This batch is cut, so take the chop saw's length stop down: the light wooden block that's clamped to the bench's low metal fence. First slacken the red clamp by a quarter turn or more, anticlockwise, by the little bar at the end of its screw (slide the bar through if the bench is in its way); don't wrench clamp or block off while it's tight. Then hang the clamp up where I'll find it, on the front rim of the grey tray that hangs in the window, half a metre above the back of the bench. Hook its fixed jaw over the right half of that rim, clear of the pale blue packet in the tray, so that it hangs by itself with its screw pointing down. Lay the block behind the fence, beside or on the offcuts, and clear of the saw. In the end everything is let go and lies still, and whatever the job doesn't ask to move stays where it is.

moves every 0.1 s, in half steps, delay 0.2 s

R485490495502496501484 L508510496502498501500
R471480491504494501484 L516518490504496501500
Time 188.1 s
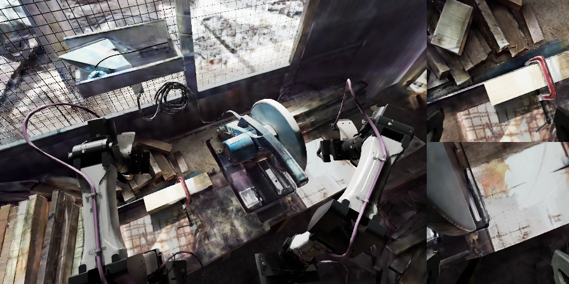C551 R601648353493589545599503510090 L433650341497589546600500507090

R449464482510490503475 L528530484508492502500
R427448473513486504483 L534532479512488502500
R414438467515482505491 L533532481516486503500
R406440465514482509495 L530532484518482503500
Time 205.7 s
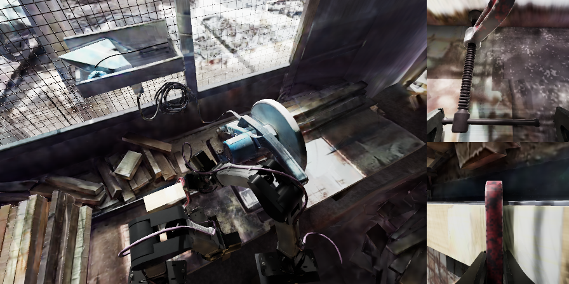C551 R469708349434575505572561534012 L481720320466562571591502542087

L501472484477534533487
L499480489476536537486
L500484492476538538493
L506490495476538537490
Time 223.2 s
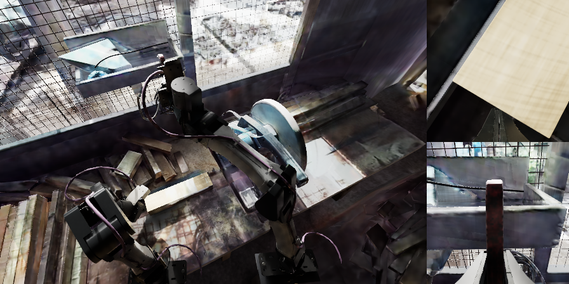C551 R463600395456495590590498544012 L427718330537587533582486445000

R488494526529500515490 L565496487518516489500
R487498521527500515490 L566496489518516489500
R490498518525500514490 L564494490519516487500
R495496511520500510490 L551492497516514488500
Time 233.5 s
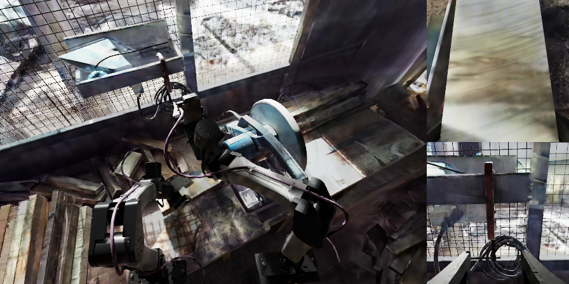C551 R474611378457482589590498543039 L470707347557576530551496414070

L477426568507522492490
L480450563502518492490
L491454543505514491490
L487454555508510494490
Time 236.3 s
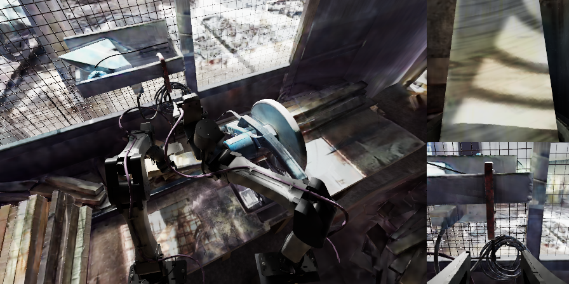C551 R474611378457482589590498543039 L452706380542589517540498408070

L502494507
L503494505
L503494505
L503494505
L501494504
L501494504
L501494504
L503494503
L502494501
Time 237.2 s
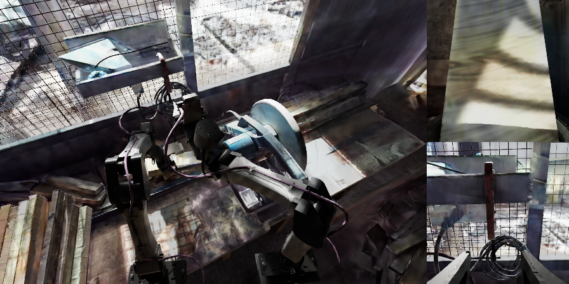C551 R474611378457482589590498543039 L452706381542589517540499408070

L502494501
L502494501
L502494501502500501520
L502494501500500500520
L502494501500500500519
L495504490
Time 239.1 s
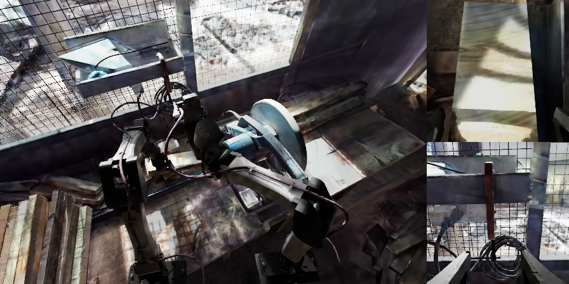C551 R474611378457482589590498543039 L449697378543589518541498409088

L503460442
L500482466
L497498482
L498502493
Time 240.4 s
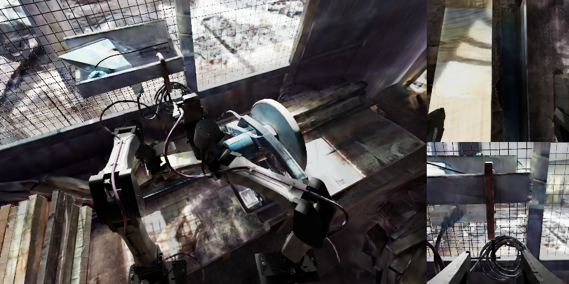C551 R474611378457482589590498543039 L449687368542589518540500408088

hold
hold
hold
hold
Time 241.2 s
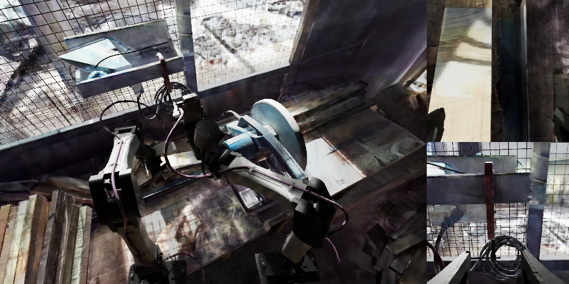C551 R474611378457482589590498543039 L449687368542589518540500408088

hold
hold
hold
hold
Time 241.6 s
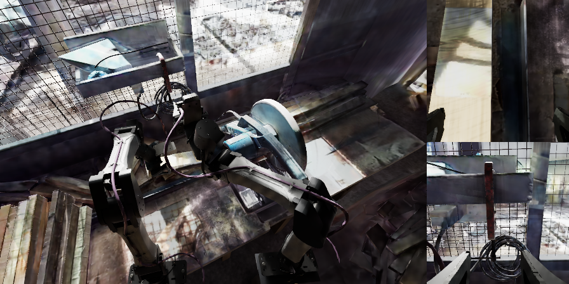C551 R474611378457482589590498543039 L449687368542589518540500408088

done
